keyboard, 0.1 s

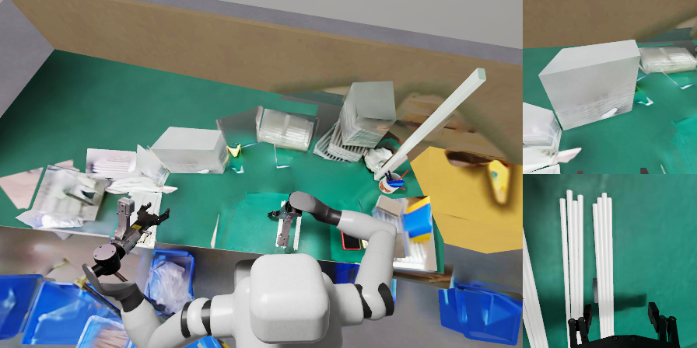R 60 1207 287, -21 98 3, -97 -21 15, 70. L -408 942 261, 25 58 78, 95 0 -31, 71. Camera 1227, -2 92 39, 100 2 0

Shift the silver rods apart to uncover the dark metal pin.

R> d2 f1 k1 l2
